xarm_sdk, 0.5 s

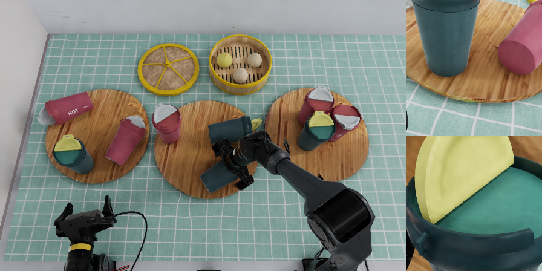R 287 -59 57, 3 19 -98, -83 -55 -13, 99. L 164 332 104, 90 15 -40, 20 -98 7, 100. Camera 6 1 969, 39 2 -92, 2 -100 -1
right.set_servo_cartesian([286.5, -58.9, 57.3, -172.5, 8.3, -55.4])
right.set_gripper_position(842)
left.set_servo_cartesian([163.6, 332.1, 104.4, 170.5, -66.3, 20.0])
left.set_gripper_position(850)

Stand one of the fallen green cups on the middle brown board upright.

right.set_servo_cartesian([286.1, -59.1, 51.9, -173.3, 8.3, -54.6])
right.set_gripper_position(850)
left.set_servo_cartesian([163.7, 331.9, 104.6, 170.3, -66.3, 20.2])
